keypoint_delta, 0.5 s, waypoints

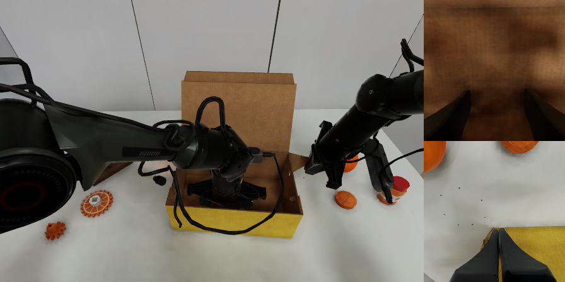R 226 412 340, -19 97 16, -22 12 -97, 0. L 24 476 290, 2 98 18, 100 0 -8, 60. Camera 491, -1 68 73, 100 2 0

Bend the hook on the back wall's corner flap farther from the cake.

R516497510502499507502500507 L494524494482505488491497487
